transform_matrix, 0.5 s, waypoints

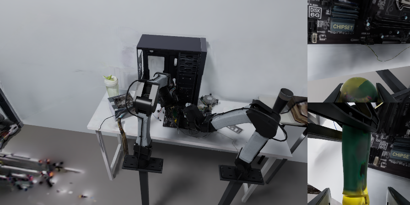R 227 84 120, 61 54 -58, 33 -84 -43, 50. L 293 107 130, -7 -45 -89, 19 -88 43, 28. Camera -577 120 979, 74 9 -67, 12 -99 0
right matrix: 0.720 0.327 0.612 0.227 -0.076 -0.839 0.538 0.084 0.689 -0.434 -0.580 0.120; gripper: 0.050
left matrix: 0.978 0.194 -0.073 0.293 0.141 -0.880 -0.455 0.107 -0.152 0.434 -0.888 0.130; gripper: 0.028

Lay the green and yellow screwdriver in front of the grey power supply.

right matrix: 0.626 0.482 0.613 0.212 -0.008 -0.782 0.623 0.037 0.780 -0.395 -0.486 0.150; gripper: 0.060
left matrix: 0.987 0.136 -0.091 0.311 0.081 -0.891 -0.447 0.123 -0.142 0.434 -0.890 0.137; gripper: 0.000
